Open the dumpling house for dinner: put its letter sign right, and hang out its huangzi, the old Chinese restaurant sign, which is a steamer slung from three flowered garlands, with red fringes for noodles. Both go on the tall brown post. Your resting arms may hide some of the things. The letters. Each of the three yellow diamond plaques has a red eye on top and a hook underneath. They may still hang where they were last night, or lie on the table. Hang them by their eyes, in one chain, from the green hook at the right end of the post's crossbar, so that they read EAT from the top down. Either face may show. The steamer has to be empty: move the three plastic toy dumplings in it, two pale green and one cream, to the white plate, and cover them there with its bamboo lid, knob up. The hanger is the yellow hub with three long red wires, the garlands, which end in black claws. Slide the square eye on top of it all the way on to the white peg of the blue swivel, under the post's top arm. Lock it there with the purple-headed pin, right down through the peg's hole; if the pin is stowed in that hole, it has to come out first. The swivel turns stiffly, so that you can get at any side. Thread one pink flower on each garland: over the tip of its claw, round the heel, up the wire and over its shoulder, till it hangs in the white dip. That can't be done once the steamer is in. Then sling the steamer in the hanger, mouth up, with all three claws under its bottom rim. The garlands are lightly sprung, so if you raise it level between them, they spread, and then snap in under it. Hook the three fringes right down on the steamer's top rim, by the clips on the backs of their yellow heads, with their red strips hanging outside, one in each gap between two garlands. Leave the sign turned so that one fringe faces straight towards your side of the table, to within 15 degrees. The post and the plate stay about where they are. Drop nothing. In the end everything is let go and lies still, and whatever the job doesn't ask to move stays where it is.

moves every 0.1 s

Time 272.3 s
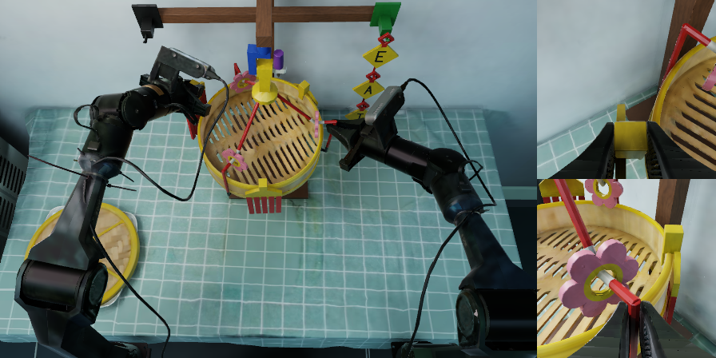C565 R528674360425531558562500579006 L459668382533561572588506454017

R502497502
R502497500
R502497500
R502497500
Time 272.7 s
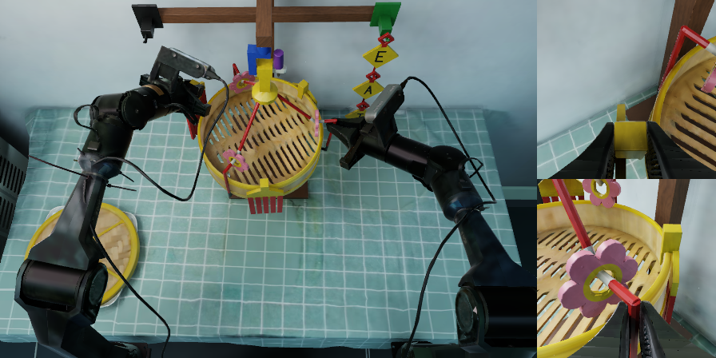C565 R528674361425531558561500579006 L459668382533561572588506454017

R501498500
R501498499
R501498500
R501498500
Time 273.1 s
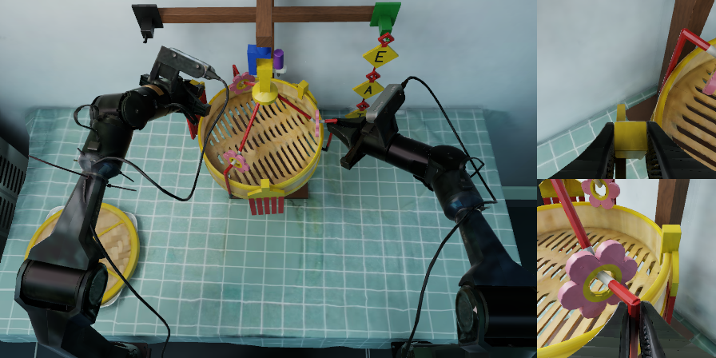C565 R528673361424531558561502579006 L459668382533561572588506454017

hold
hold
hold
hold
R500499500500500501523
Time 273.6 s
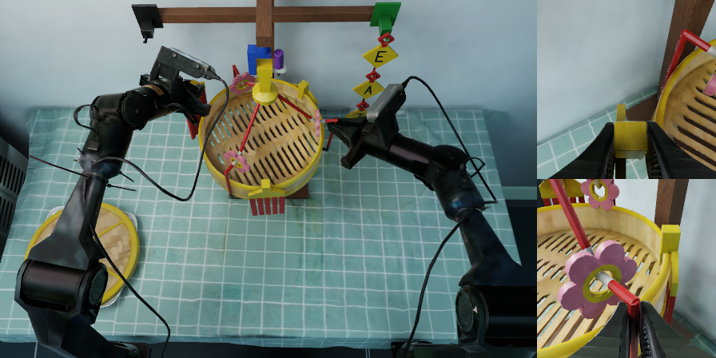C565 R529673361424531558561502579010 L459668382533561572588506454017

R500499500500500501523
R500500499501500500513
R500502499
R500502499
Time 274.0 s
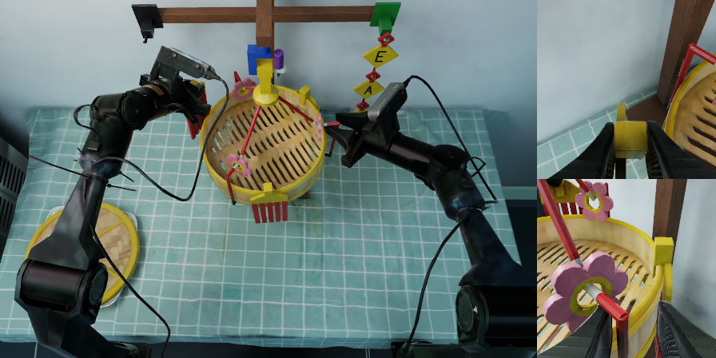C565 R529672361424530558561503579027 L459668382533561572588506454017

R500503499
R509499490500499499500
R518495481499498499500
R524492475
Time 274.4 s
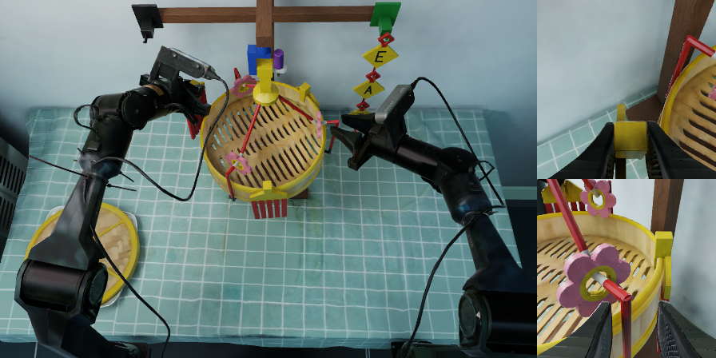C565 R532671358424529558561502579027 L459668382533561572588506454017

R522492474
R519495477
R513497482
R512499486
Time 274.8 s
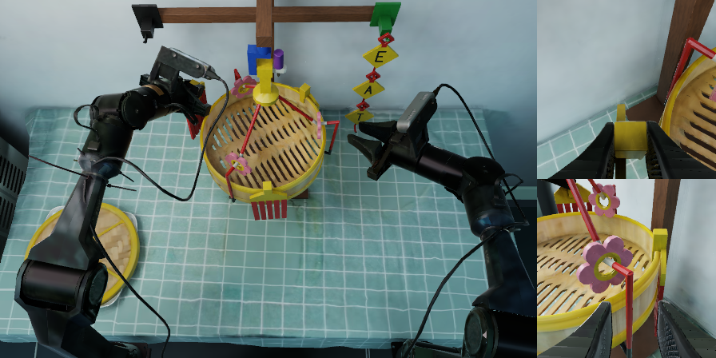C565 R539668352424529558561502579027 L459668382533561572588506454017

R511499489
R510500491
R508500492499500500500
R507501493
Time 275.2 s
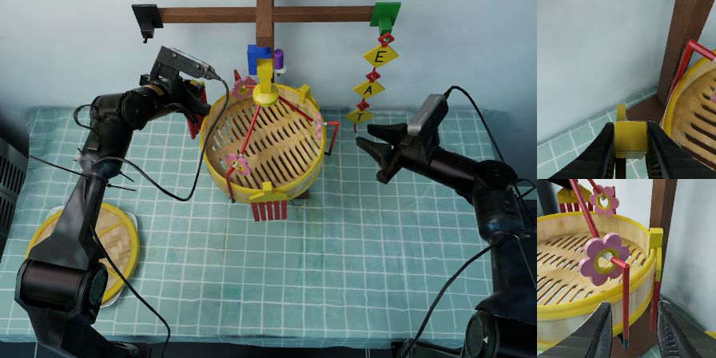C565 R542666350424529558561502580027 L459668382533561572588506454017

R507501493499501499500
R507500493
R507501493
R504502495
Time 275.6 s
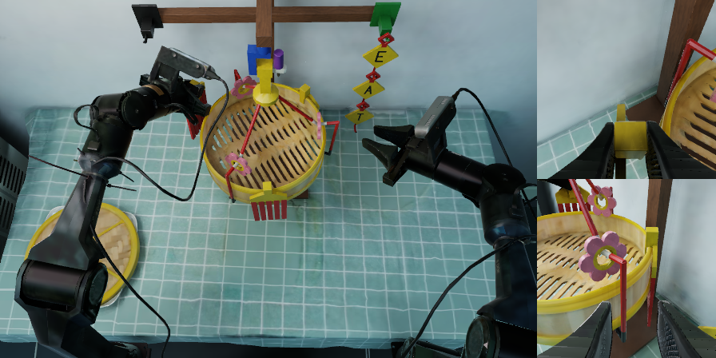C565 R545665349424529559562501579027 L459668382533561572588506454017

R502503496
R500503497
R500503497
R500503497
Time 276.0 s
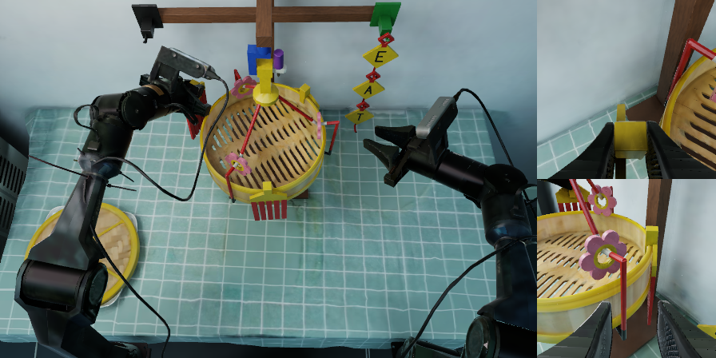C565 R545665349424529559561501579027 L459668382533561572588506454017

R500503498
R499503498
R500502499
hold
